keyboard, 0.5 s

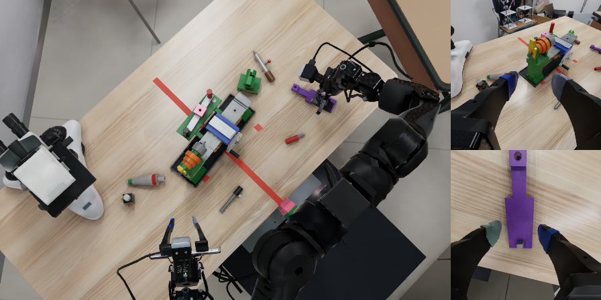R 279 1362 488, -15 99 7, 45 1 89, 49. L -102 1183 107, -8 26 96, 100 0 9, 44. Camera 1402, 0 97 23, 100 0 0

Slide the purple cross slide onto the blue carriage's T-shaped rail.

R> a3 f16 w2
